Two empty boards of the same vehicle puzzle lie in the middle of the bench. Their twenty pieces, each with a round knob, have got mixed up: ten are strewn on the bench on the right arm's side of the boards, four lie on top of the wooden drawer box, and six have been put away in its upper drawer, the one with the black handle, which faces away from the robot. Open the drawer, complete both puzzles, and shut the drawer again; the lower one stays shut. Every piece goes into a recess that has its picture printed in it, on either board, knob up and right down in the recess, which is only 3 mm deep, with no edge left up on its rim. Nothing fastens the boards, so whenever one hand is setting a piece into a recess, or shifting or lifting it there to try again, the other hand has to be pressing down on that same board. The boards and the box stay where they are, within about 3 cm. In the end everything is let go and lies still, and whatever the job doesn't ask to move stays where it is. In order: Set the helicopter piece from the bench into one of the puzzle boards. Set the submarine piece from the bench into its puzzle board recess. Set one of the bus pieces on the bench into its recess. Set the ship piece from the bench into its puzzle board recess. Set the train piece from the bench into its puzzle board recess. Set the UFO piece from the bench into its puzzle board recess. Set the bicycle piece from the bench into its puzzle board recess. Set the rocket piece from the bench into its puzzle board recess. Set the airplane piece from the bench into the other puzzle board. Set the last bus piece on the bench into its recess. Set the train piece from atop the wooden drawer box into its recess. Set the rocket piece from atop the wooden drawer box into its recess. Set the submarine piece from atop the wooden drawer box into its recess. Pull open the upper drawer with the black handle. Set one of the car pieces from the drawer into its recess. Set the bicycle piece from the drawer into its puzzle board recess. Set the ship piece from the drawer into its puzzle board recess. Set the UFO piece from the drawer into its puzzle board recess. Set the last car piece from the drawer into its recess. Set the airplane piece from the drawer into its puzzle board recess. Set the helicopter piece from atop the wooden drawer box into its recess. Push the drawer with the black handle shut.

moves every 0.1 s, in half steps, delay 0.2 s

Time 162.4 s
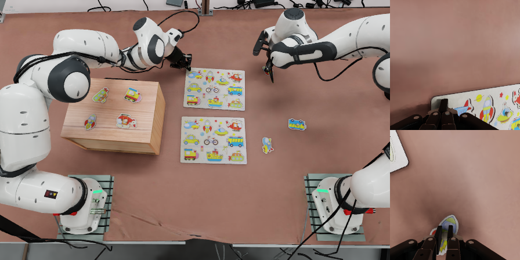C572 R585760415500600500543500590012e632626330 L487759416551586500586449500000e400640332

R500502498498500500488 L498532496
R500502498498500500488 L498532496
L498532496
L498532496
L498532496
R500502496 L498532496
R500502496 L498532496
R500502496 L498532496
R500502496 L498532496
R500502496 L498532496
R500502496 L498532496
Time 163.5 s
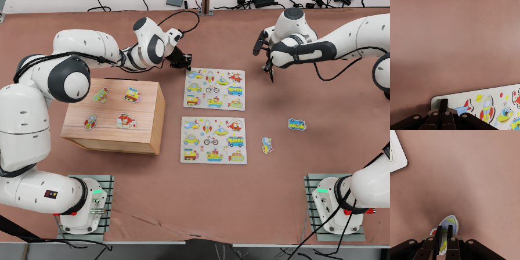C572 R585760415500600500543500590012e632626330 L487759416551586500586449500000e400640332

R500502496 L498534496
R500502496 L498534496
R500502496 L498534496
R500502496 L498532496
R500502496 L498532496
R500502496 L498532496
R500486496 L498532496
R500470496 L498532496
R490442496500508500490 L498532496
R480416497502518500490 L498532496
R446402496504528502490 L498532496
R418398492504536500490 L498534496
R390420487504540500490 L498534496
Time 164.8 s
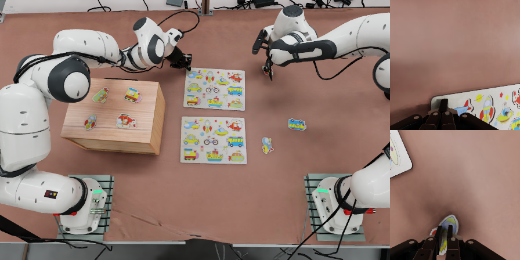C572 R583756415500600498548502588012e631625329 L487759416551586500586449500000e400640332

R372444484504542500490 L498534496
R366464486504544500490 L498532496
R370476490504544500490 L498532496
R372484498504544500490 L498532496
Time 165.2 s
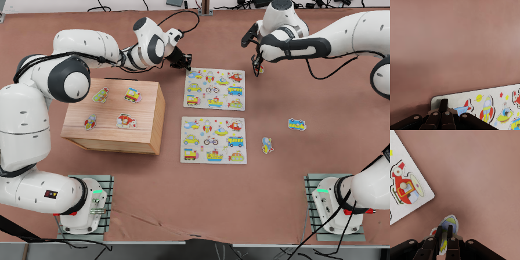C572 R565747411500600499563501578012e624624326 L487759416551586500586449500000e400640332

R372488502504544500490 L498532496
R370488506504544502490 L498532496
R366486506504544502490 L498532496
R364486506504544502490 L498532496
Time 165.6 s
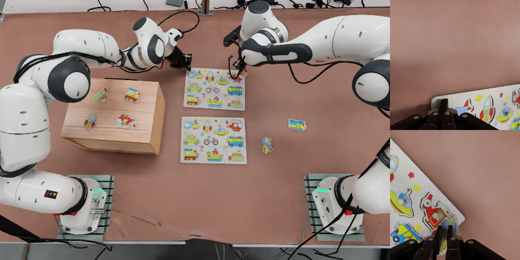C572 R548747408501600499576500566012e616627326 L487759416551586500586449500000e400640332

R364484506504546502490 L498532496
R374490508504542502490 L498534496
R382496511504538502490 L498534496
R406508515504534502490 L498534496
